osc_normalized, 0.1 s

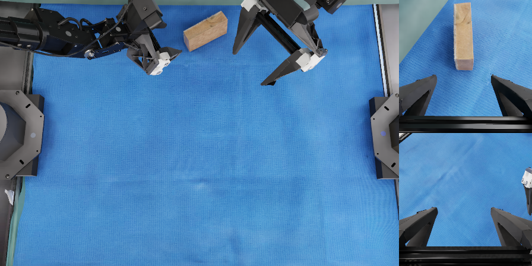R 82 -72 242, -49 57 -65, 76 65 0, 68. L 211 86 81, 37 -66 -65, -88 -48 0, 68. Camera -164 16 811, 21 0 -98, 1 -100 0

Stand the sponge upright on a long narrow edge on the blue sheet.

[0.000, 0.000, 0.000, 0.000, 0.000, 0.000, -0.99, 0.000, -0.003, 0.004, 0.000, 0.000, 0.000, -1.00]
